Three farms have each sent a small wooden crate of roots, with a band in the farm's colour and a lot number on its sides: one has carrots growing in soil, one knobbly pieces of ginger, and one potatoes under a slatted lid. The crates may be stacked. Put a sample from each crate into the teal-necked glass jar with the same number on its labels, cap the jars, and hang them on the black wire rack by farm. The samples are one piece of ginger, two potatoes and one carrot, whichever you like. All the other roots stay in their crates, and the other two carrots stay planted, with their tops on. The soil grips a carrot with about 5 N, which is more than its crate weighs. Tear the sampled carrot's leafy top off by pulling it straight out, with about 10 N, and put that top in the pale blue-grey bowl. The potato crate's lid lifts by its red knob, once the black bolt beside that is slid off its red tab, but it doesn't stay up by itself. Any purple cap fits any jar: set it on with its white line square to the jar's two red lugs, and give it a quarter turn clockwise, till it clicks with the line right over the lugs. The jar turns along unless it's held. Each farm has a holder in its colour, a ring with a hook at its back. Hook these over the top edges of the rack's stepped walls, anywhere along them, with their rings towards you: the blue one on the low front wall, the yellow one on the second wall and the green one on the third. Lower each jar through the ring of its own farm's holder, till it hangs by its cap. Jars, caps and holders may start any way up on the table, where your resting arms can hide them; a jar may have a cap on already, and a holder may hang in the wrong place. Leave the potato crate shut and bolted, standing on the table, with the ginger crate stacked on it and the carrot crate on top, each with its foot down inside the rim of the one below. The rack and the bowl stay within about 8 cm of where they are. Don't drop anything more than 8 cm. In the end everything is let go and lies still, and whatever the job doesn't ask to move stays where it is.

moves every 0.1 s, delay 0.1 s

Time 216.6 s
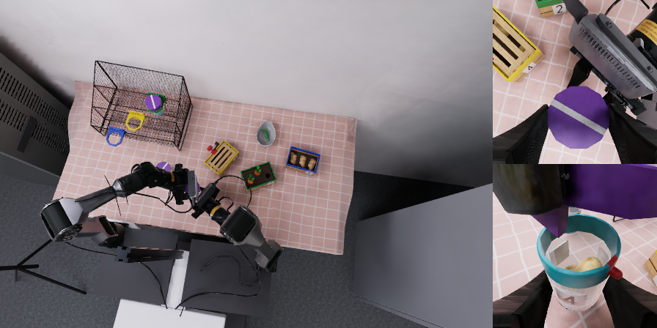C572 R449788311433543561564492576048 L450765309537593503511499401059

L497505497492499503490
L497506497495499502490
L497507498
L497508498
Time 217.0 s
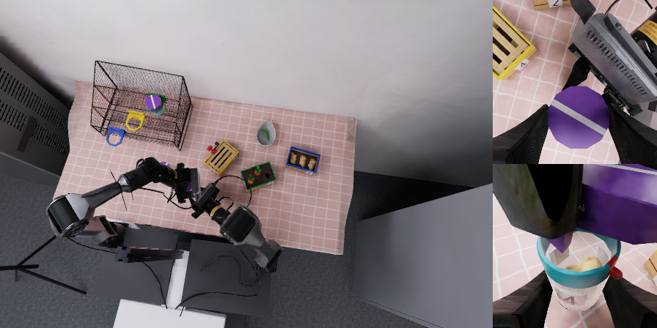C572 R449788311433543561564492576048 L450767308535594498513494401059

L497508498
L497509498
L496509495
L495508492
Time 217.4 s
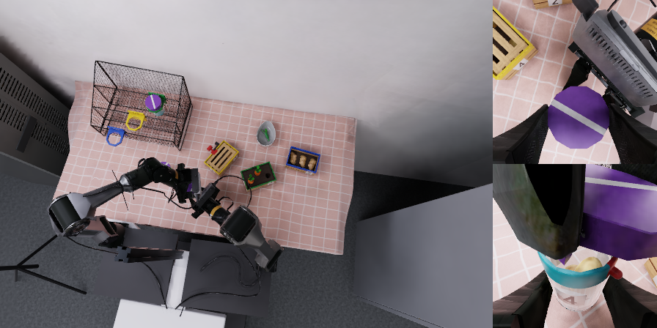C572 R449788311433543561564492576048 L450768308534594498513493401059

L495508492
L495507493
L496507494505501497490
L497508495511501494490
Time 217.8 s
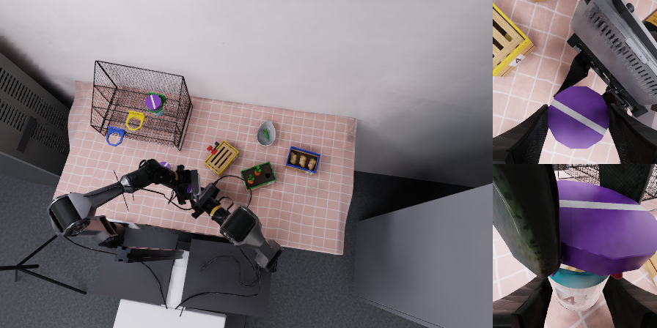C572 R449788311433543561564492576048 L449771307534594499514494401059

L498507496515501492490
L498507499516501492490
R499498501 L498505500512501494490
R499499501 L498504501507500496490
